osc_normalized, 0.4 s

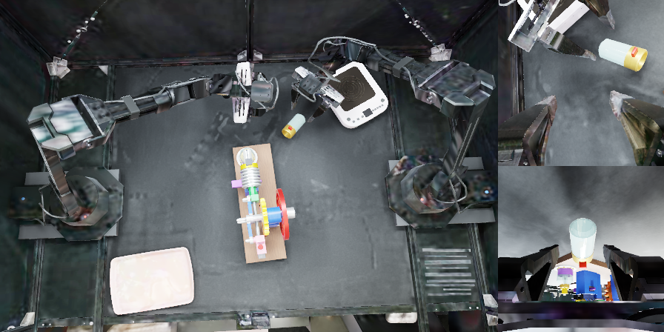R 235 -142 52, -49 42 -76, -66 -75 1, 51. L 258 -38 119, 15 -73 -67, -94 9 -32, 53. Camera -158 24 1053, 23 -1 -97, -4 -100 0

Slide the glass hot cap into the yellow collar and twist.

[-0.055, 0.042, -0.080, 0.010, -0.011, 0.005, -0.89, 0.000, 0.000, 0.000, 0.002, -0.004, -0.003, -1.00]
